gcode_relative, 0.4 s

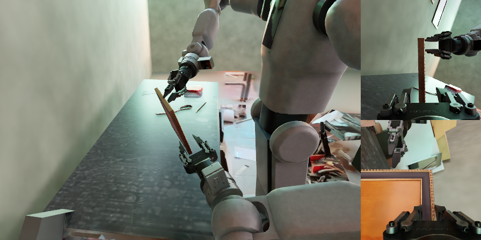R 399 10 221, 41 88 -25, 33 11 94, 22. L 337 131 142, 31 -95 0, -89 -29 35, 42. Camera 367 689 531, -2 -87 -50, -100 2 0

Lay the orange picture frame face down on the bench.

T1 G91 G1 X-0.1 Y0.5 Z-0.1 A0.0 B0.0 C0.0 S0.0
T2 G91 G1 X3.9 Y-7.4 Z0.1 A0.0 B0.0 C0.0 S42.4
